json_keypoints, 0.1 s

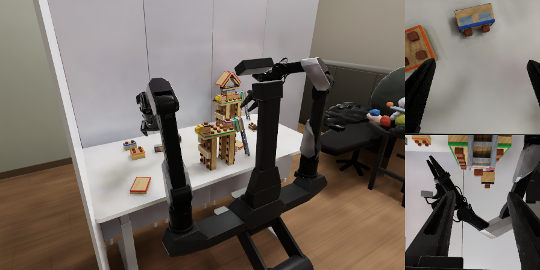R 220 -117 255, 4 81 -59, -100 4 -1, 50. L 409 257 134, 50 -30 -81, -45 -89 5, 94. Camera -638 602 613, 79 -45 -41, -49 -87 0
{"right": {"points": [215.5, -213.8, 326.1, 255.1, -118.6, 255.4, 184.9, -115.7, 254.9]}, "left": {"points": [348.8, 293.8, 231.6, 382.9, 206.4, 137.3, 434.7, 308.4, 131.1]}}

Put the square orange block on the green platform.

{"right": {"points": [215.3, -213.7, 326.5, 255.7, -118.6, 255.7, 183.8, -115.7, 255.2]}, "left": {"points": [366.0, 310.7, 210.4, 406.7, 229.5, 113.0, 447.3, 337.1, 108.4]}}
